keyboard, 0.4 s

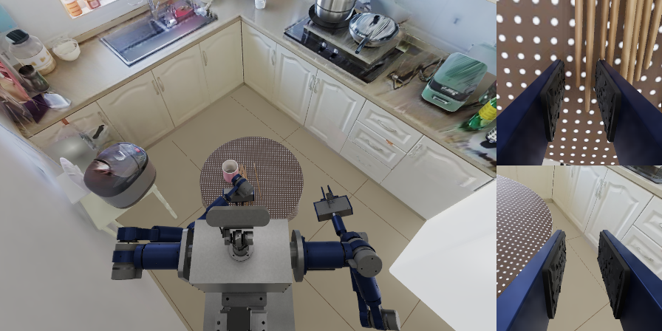R 353 1211 565, -2 39 92, 96 -25 13, 24. L -78 1367 553, -1 100 1, 100 1 7, 23. Camera 1381, -2 86 50, 100 2 0

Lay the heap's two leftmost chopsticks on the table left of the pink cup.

R> x1 L> d3 f3 s2 e1 x23
